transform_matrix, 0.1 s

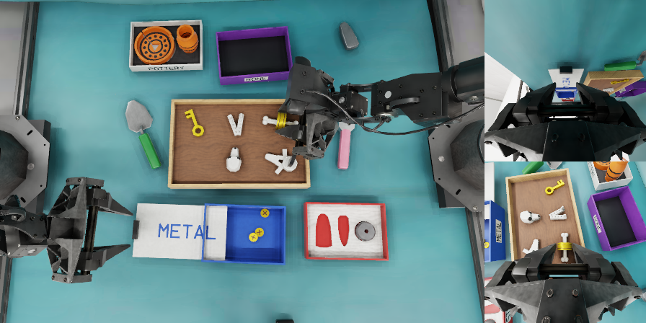R 78 -83 41, 11 64 -76, 98 -20 -2, 38. L -123 202 86, -4 -50 -87, 100 -6 -1, 47. Camera -128 -3 673, 20 0 -98, -2 -100 0
right matrix: 0.159 0.981 0.115 0.078 0.741 -0.195 0.642 -0.083 0.652 -0.017 -0.758 0.041; gripper: 0.038
left matrix: 0.050 0.998 -0.036 -0.123 0.864 -0.062 -0.499 0.202 -0.501 -0.006 -0.866 0.086; gripper: 0.047

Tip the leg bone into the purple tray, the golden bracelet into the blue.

right matrix: 0.159 0.981 0.113 0.079 0.741 -0.194 0.643 -0.083 0.652 -0.018 -0.758 0.041; gripper: 0.000
left matrix: 0.050 0.998 -0.035 -0.123 0.864 -0.061 -0.500 0.202 -0.501 -0.005 -0.865 0.086
